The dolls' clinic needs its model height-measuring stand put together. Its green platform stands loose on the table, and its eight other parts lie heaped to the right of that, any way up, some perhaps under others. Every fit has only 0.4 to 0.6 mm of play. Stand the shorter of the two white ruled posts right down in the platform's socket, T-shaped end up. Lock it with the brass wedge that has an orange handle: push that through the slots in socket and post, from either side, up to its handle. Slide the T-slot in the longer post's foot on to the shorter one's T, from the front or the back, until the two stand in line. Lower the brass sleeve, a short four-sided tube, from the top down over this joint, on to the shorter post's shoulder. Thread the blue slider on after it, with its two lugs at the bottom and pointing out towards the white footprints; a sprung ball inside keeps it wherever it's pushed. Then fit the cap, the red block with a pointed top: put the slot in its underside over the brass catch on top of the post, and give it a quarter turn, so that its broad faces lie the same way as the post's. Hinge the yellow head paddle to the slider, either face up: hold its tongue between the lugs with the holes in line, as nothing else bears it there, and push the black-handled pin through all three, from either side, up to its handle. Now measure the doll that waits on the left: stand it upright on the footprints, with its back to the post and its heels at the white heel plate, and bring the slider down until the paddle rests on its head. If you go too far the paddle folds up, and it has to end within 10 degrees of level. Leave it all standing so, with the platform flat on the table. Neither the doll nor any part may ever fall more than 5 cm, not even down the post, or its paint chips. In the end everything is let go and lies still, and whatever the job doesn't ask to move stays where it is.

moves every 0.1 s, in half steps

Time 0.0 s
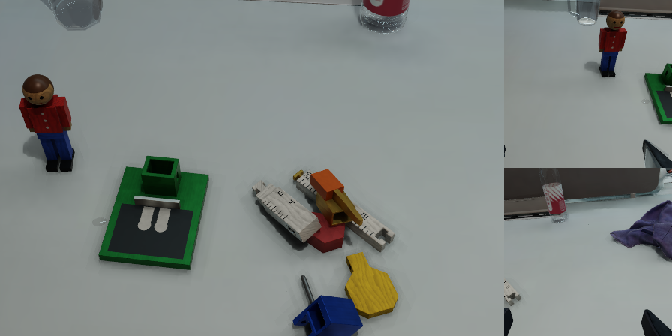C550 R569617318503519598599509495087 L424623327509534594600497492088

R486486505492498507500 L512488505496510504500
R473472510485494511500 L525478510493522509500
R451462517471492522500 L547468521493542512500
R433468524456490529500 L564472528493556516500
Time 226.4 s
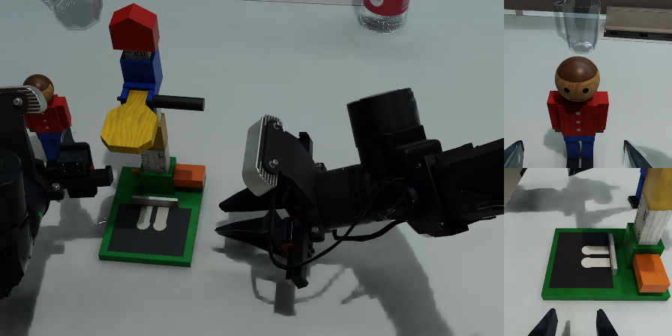C550 R489643353409541510510498599026 L444631374493528596600501507064

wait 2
L499504518
L500508534502500502500
L497510542
L497510544
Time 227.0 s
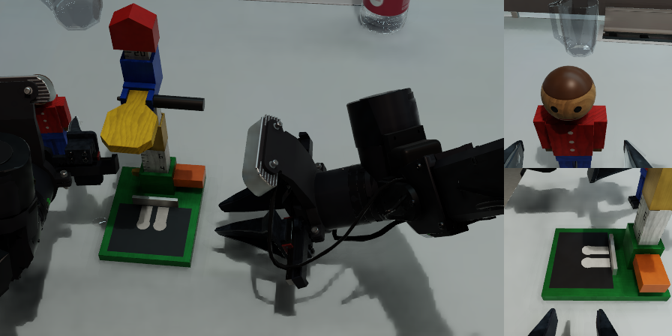C550 R489643353409541510510499599026 L444633380493527596600502507064

L496506534
L497506522
L499506510
L498504504
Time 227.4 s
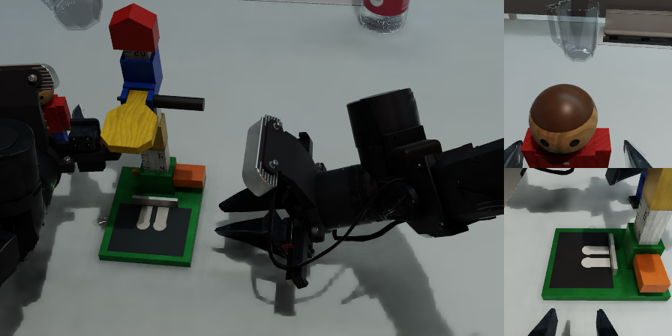C550 R489643353409541510510499599026 L444634384493527596600501507064

hold
hold
hold
hold
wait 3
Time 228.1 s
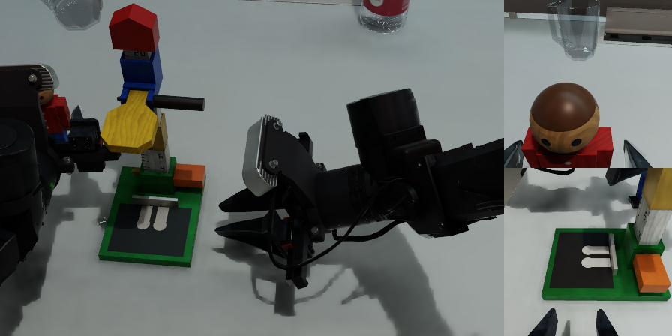C550 R489643353409541510510499599026 L444634384493527596600502507064

hold
L500500500500500500460
L500500500500500500460
L500500500500500500460
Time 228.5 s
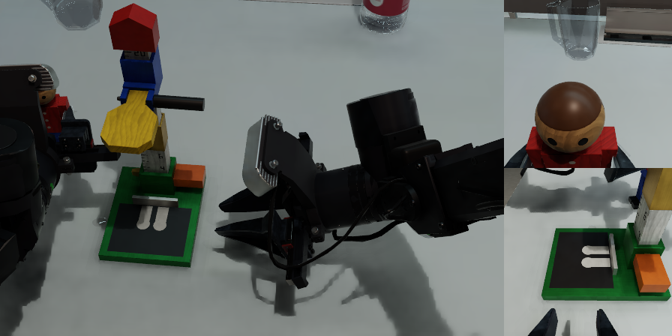C550 R489643353409541510510499599026 L444634384493527596600502507047

L500500500500500500460
L500500500500500500460
L500500500500500500460
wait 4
L500480500
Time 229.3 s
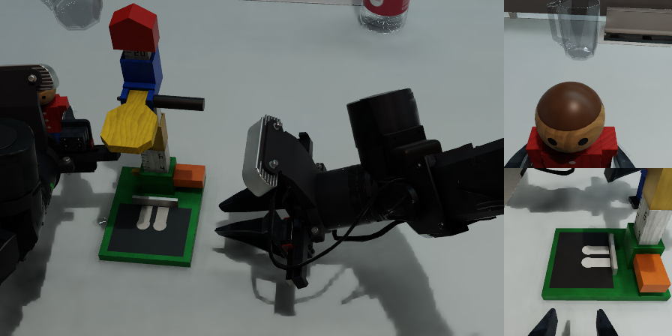C550 R489643353409541510510499599026 L444634384493528596600502507047

L500462500
L498440500
L496432502
L487432479502504498490
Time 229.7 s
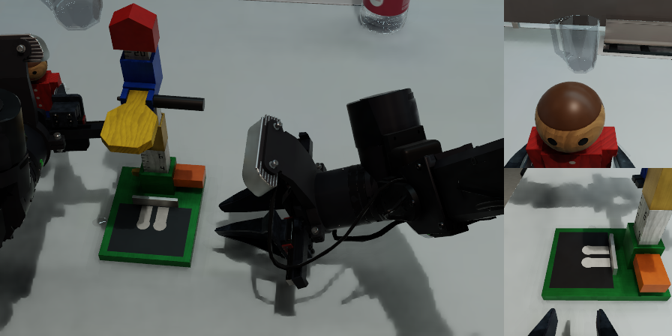C550 R489643353409541510510499599026 L443624383494528596600502506047

L477436453502506498490
L488464415502506496490
L507490387504508494490
L526514378504508494490
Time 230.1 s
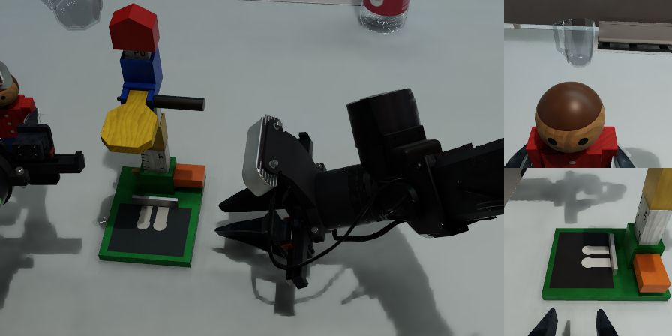C550 R489643353409541510510499599026 L442619365499528596600501500047

L534514384505506492490
L551518392507504491490
L560522400507504491490
L576520429504502496490
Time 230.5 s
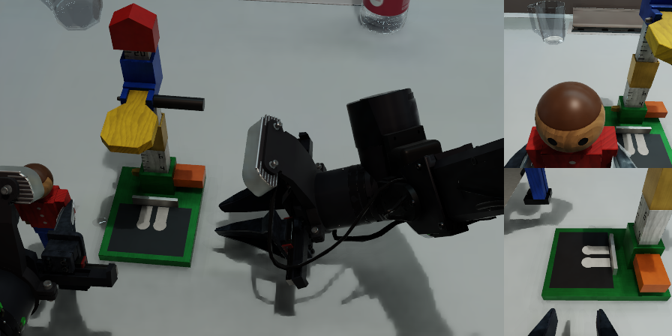C550 R489643353409541510510499599026 L454625344507527596600500493047

L585516458502500500490
L576506493500498502490
L557498516500496502490
L534506524
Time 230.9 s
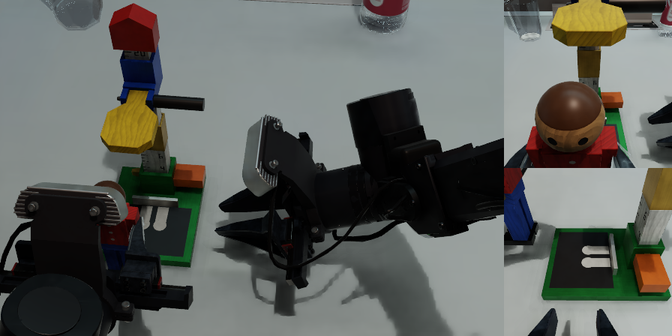C550 R489643353409541510510499599026 L469627343508528596600502491047

L521520521
L507512512
L502496506504496496490
L498492504504498496490
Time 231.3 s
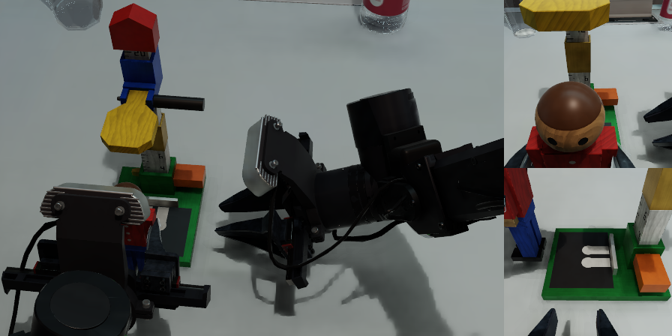C550 R489643353409541510510499599026 L471630345508528596600503491047

L496494504
L498494502
hold
hold
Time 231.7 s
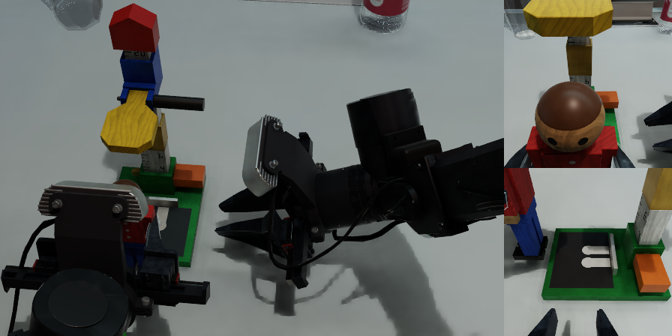C550 R489643353409541510510499599026 L471629345508528596600502492047

hold
hold
hold
hold
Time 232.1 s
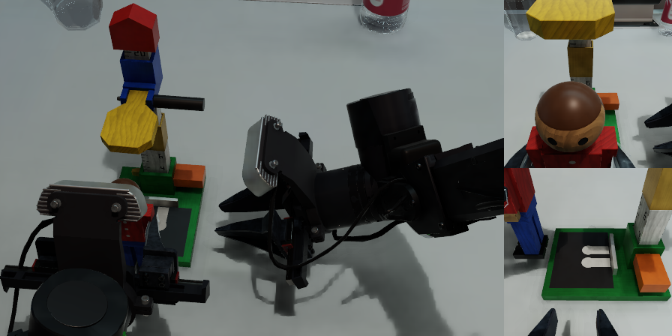C550 R489643353409541510510499599026 L471629345507527596600502492047

hold
L500502506
L503502512
L507502514498500500490
L509498513
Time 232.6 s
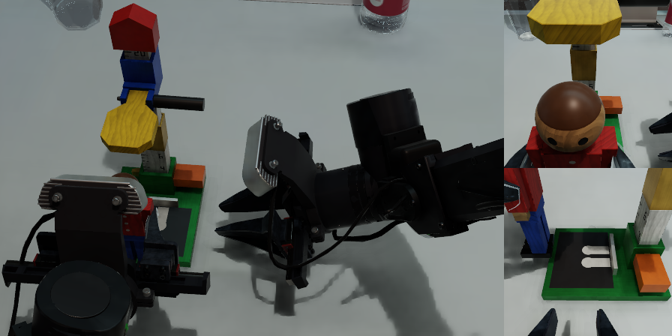C550 R489643353409541510510499599026 L471629347506527596600502494047

L509502513
L507504512
L507504512
L507504514
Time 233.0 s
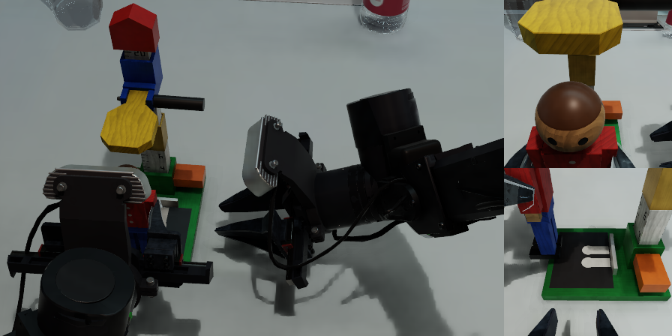C550 R489643353409541510510499599026 L471629349506528596600501494047

L507504514
L507500514
L507500516
L507500514
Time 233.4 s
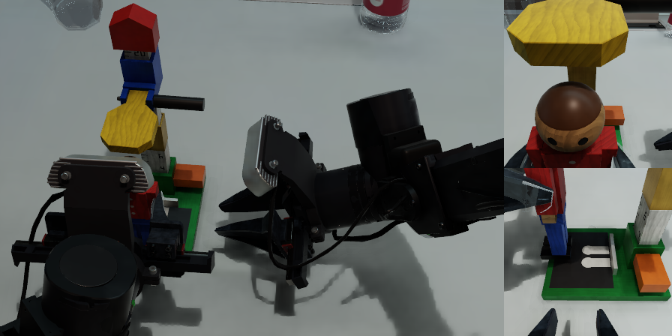C550 R489643353409541510510499599026 L471629352505528596600502494047

L507500514
L509500513
L509500513
L507500514
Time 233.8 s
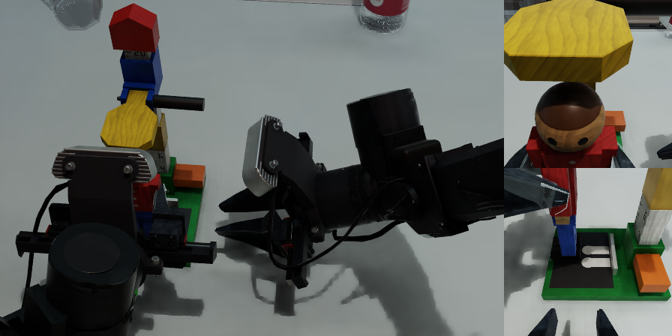C550 R489643353409541510510499599026 L472629355506528596600502494047

L507498516
L507500514
L509502513
L509504513
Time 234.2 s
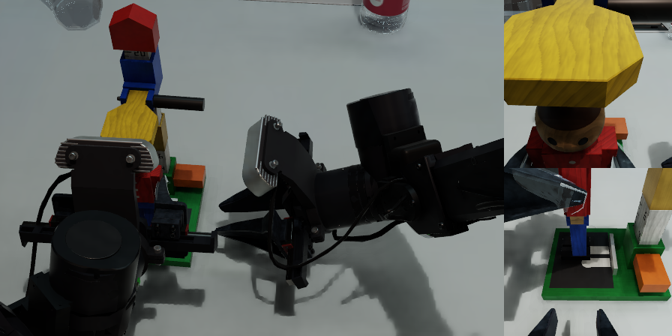C550 R489643353409541510510499599026 L472630357505528596600502494047

L509502513
L507502514
L507502516
L507502514
